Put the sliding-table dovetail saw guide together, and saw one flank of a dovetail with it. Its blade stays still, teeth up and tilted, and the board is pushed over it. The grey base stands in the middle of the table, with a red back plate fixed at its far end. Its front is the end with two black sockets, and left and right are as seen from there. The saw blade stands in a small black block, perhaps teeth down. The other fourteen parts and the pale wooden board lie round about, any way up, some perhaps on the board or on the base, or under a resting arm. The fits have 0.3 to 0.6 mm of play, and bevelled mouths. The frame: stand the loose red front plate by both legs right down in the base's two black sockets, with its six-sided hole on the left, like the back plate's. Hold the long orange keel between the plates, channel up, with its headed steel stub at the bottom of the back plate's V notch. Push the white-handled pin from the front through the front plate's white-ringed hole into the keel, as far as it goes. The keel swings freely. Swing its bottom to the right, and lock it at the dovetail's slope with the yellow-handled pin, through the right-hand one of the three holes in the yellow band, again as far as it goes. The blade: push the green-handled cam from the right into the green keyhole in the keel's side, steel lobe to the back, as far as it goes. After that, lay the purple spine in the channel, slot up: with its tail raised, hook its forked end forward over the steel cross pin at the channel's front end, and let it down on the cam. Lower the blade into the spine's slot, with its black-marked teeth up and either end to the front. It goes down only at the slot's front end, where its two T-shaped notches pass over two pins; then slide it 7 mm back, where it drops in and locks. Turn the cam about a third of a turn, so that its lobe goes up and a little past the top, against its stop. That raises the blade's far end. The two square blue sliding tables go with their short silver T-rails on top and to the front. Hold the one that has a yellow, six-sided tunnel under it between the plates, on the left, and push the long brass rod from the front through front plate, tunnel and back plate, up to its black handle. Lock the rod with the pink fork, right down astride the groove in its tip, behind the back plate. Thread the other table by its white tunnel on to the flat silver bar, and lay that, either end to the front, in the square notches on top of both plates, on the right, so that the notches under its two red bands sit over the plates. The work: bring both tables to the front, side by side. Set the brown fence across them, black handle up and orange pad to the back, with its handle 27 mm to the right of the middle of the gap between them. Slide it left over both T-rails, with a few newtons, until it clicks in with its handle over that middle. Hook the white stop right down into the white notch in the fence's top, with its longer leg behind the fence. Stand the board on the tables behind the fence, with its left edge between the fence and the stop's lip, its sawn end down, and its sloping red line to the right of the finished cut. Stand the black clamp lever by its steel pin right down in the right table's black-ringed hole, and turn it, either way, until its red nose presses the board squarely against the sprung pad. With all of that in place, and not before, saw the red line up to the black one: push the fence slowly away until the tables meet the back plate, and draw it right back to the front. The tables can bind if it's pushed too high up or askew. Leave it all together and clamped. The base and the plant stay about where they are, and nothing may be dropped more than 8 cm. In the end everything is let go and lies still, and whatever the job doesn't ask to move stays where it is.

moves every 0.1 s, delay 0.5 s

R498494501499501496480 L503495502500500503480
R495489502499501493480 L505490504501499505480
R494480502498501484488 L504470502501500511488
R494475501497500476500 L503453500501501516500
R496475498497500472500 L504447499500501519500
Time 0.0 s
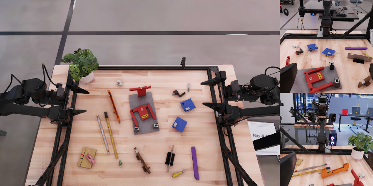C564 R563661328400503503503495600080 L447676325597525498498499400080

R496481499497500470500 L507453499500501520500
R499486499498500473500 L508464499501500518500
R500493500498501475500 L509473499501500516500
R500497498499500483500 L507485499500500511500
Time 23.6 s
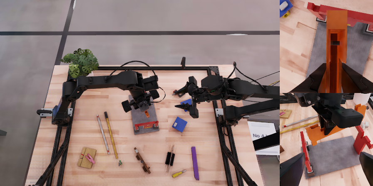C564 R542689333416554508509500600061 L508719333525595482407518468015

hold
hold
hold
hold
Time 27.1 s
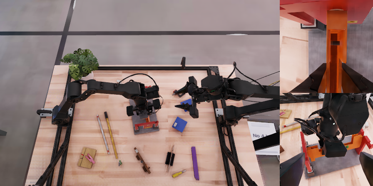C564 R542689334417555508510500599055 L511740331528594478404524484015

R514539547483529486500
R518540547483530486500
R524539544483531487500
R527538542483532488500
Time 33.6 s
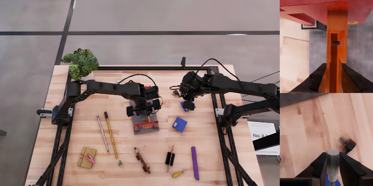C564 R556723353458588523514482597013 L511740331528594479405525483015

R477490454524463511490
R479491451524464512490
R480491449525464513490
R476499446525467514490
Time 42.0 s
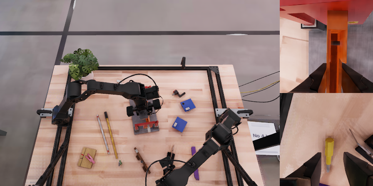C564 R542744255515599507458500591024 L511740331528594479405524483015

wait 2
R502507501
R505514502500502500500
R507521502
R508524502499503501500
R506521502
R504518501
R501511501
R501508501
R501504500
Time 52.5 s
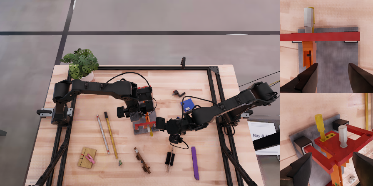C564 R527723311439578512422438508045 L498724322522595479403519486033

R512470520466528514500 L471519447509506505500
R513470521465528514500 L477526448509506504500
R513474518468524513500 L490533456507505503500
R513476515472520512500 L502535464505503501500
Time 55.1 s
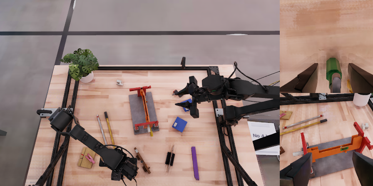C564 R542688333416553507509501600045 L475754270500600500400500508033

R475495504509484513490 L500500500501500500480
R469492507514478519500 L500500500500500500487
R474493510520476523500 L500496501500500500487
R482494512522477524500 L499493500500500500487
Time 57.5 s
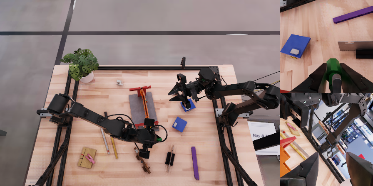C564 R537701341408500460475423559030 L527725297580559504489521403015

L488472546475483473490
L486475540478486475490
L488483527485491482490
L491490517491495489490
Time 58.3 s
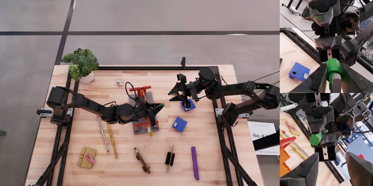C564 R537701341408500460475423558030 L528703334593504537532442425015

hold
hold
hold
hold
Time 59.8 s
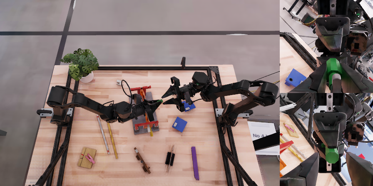C564 R528701337408500461475423559030 L527701336592500539530435430015

R500500501500501500471
R500500500500500500483
R500499500500500500486
R500500500500500500486
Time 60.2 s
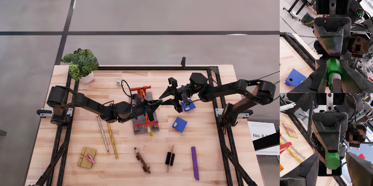C564 R526701336408500461475423559030 L527701336592500539530435430015

R500500500500500500486
hold
hold
hold
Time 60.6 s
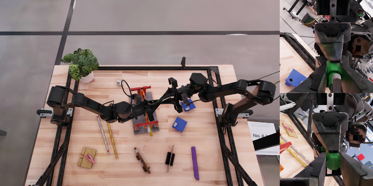C564 R526701336408500461475423559015 L527701336592500540530435430015

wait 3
L500500500500500500514
L500499500500500500512
L500499500500500500510
hold
L494499497
L488500494
L483502492
L482501493
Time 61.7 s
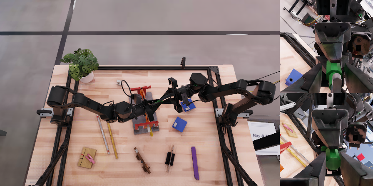C564 R526701336408500461475423559015 L527701336592500540530435430025

L479500496500500500520
L477498498500500500520
L460498501502501503512
L444497502504502505500
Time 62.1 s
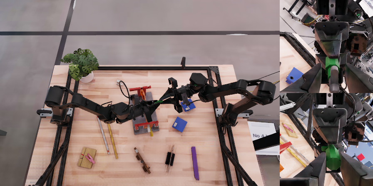C564 R526701336408500461475423559015 L524701335592500539530435430026

R498507504495502497490 L454494502513507515500
R496514509490504494490 L472490502521511524500
R494530518479508486490 L479486501523514527500
R493542524470511481490 L478484500521515526500
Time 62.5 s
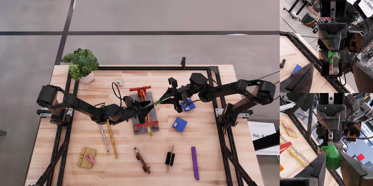C564 R526701336408500461475423559015 L514701333592500539530436430045

R495552527464514478490 L469483498518517524500
R497555527463515479490 L459484497516518524500
R500548523468514482490 L452487495513517521500
R503541518473513486490 L451489494510516518500
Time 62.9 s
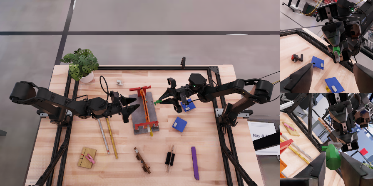C564 R525706338406502465473431568015 L498697334594515530534459415045

R497524509485508492490 L463494495506511512500
R491511503494503497490 L476496496503507507500
R491503499 L489498498501503502500
R494502499 L496500500
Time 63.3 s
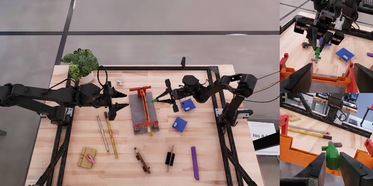C564 R523726349404517480476479595015 L485691333590541514520490403045

R497501500
hold
hold
hold
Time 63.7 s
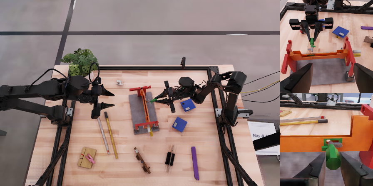C564 R522734352404524485484499599015 L472688331584554506507499400045

hold
R499501500499500499490
R498502498
R498503497499500498490
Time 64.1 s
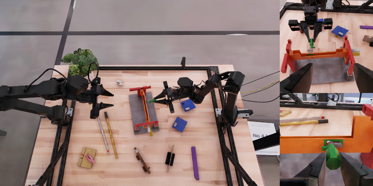C564 R521735352404524485484499599015 L471688331584554505507499400045

R497502498
R496502499
R495501499
R496501499
R496501499
R496501499
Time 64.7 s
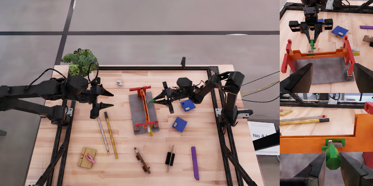C564 R520736351405525484484501599015 L471688331584554505507499400045

R496501499
R497502500
R496501500
R496502499
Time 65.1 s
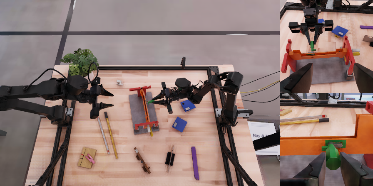C564 R518736351405525484484501599015 L471688331584554505507499400045

R495501499
R497501500
hold
hold
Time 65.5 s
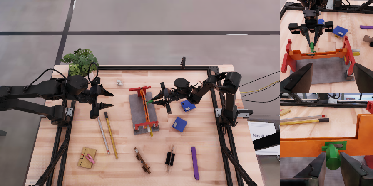C564 R517736351405525484484501599015 L471688331584554505507499400045

hold
hold
hold
hold
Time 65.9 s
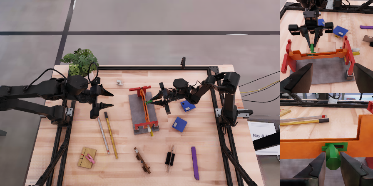C564 R516737351405525484484501599015 L471688331584554505507499400045

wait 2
R500500500500500500514
R500500500500500500512
R500500500500500500510
hold
R503499501
R507499501
R514497502
R519495502
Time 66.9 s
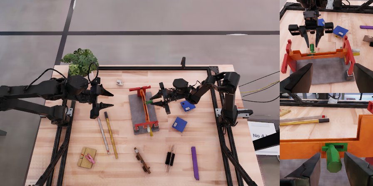C564 R516737351405525484484501599025 L471688331584554505507499400045

R521488495502497498514
R521483486503494496514
R525483468506488493508
R530486454507483490500
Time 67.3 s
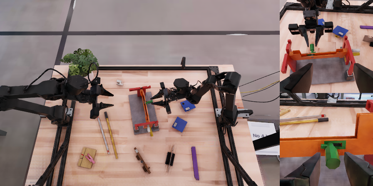C564 R517736351405526485485502599026 L471688331584554505507499400045

R530501443509477489500
R527514439510474488500
R527521438511471489500
R528522440511470490500
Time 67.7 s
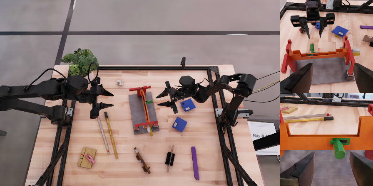C564 R526731348407530480479499598039 L471688331584554505507499400045

R533523444510468491500
R537522445509466491500
R544520450509465492500
R549519453508464493500
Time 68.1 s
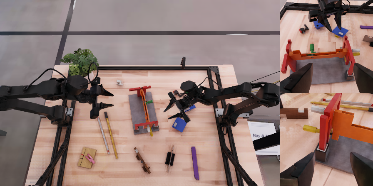C564 R537733325423547457448494585039 L471688331584554505507499400045

R548514463506467494500
R546510469505470495500
R533505481503479496500
R521503489502486498500
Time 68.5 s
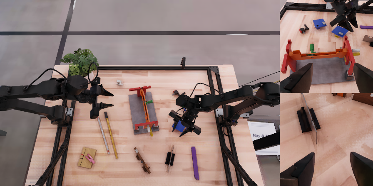C564 R551741303456563436415493552039 L471688331584554505507499400045

R508501496501494499500
R503500498
hold
hold
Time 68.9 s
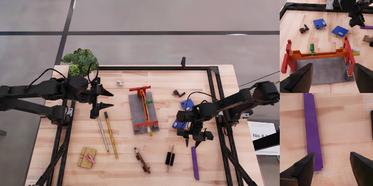C564 R570746289492570429401498510039 L471688331584554505507499400045

hold
hold
R500504494
R500509489
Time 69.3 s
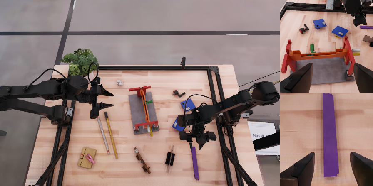C564 R574747287499571430400500501039 L471688331584554505507499400045

R500514484
R500515482
R500513485
R500512488499500500500
R500508492
R500505495
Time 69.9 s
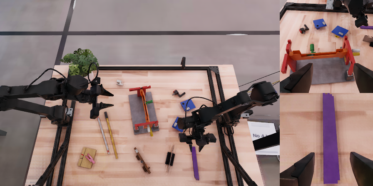C564 R573749284499571430400500501039 L471688331584554505507499400045

R499502498
hold
hold
hold
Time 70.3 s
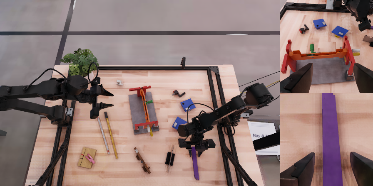C564 R573754278499571430400499501039 L471688331584554505507499400045

R501500500500500500461 L504498496494499502478
R500500500500500500461 L508498493489497504478
R500500500500500500475 L517497484476493509486
R500500500500500500480 L525497477466490514500
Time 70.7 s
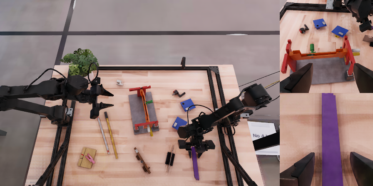C564 R573755277499571429400500501039 L471688331584554505507499400045

R500496500500500500480 L529498473461486518500
R500492501500500500480 L529501471461484520500
R499483500 L528505470463482522500
R499476499 L527508469465481524500
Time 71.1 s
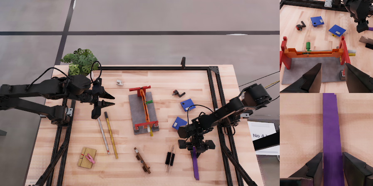C564 R574755277499571430400500501021 L474687329582558502510489401025

R487475500500502505490 L523509472470482522500
R477478502500503509490 L520510475475483521500
R457479506501506516490 L513507483484488515500
R443477509501509520490 L508505490490492510500
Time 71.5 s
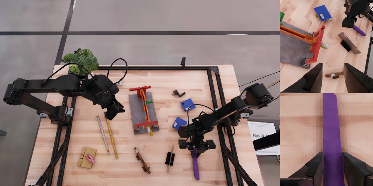C564 R574753278499571430400500501021 L485688319567573484538448423024

R437473514502510522490 L504502496495496504500
R438472517502510522490 L501500498
R440468521503511522490
R442466523503511522490
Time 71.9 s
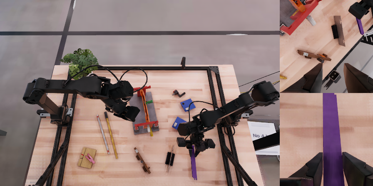C564 R567744278491571430400492505021 L494691308550581469570441459024

R446463526503512521490
R449461528503512521490
R452458531504512521490
R455456533504512520490
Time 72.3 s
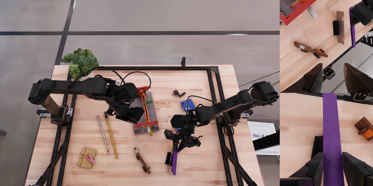C564 R542734284461566435409463517021 L496692307547582466575443467024

R463459532504511518490
R469463529503510516490
R480474521502507511490
R488483513502505507490
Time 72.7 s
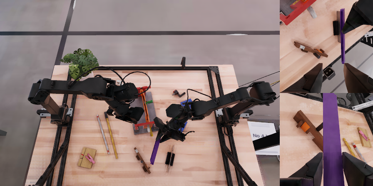C564 R523722293437555445425440527020 L495692307547582466575443467024

R495492505501502503490
R498497501
hold
hold
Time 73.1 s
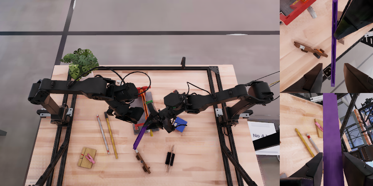C564 R506705306416537460449421534020 L495692307547582466575443467024

hold
hold
hold
hold
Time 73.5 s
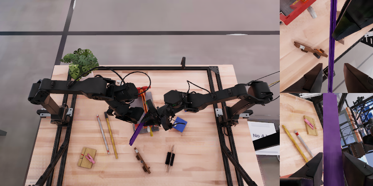C564 R504702309414534463453419534020 L495692307547582466575443467024

hold
L504506498
L507511495500501500500
L510516492
L511518491
L510516492
L508513494
L505509496
L503506498
L501502499
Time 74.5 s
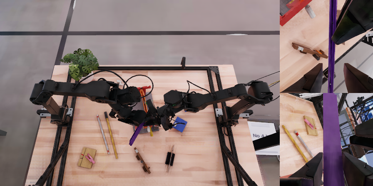C564 R504702309414534463453419534020 L498696305547582466575443466024

hold
L500500500500501500477
L500501500500501500477
L500500500500500500489
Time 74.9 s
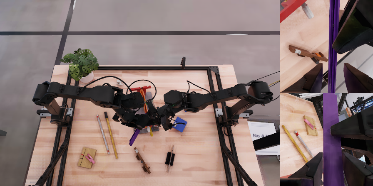C564 R504702309414534463453419534021 L501702302547582466575443466024

L501500500500500500493
L500500499500500500493
L500499500500500499493
hold
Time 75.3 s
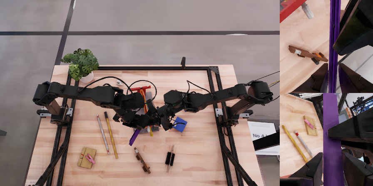C564 R504702309414534463453419534021 L501702302546582466575443466010

hold
hold
hold
hold
hold
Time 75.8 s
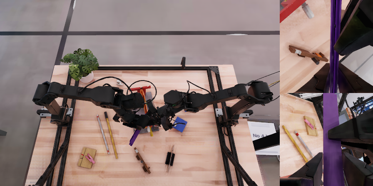C564 R504702308414534463453419534021 L501702302546582466575443466008

hold
R500500500500500500514
R500499501500500500512
R500500500500500500510
hold
R507498503
R513496505
R516495507
R517493507
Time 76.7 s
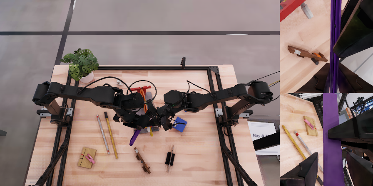C564 R504702309414534463453419534031 L501702302547581466574443466008

R514493508496503497514
R510493509492507495514
R514489515483516490508
R521485521475524486500
